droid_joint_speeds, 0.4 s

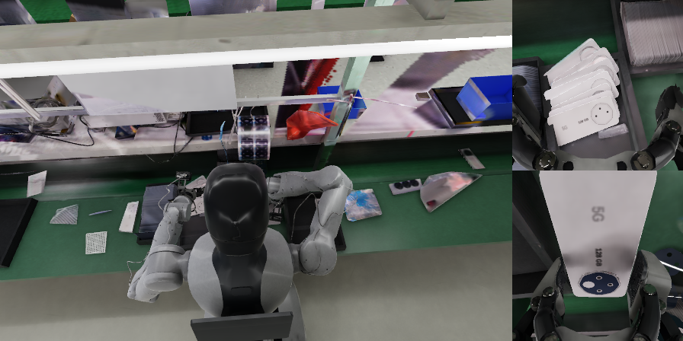R joints 18 -63 -49 -96 -104 -46 -13, 381 -171 73, -1 -1 -100, 22 97 -1, 71. L joints 89 -59 -82 -127 63 17 -56, 458 246 230, 81 -11 -57, -13 -99 0, 120. Camera -179 -50 1368, 53 -2 -85, -7 -100 -2

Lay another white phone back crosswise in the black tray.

[0.22, 0.46, -0.02, -0.17, 1.13, -0.18, 0.85, 0.50, 0.00, 0.00, 0.00, 0.00, 0.00, 0.00, 0.00, 0.00]
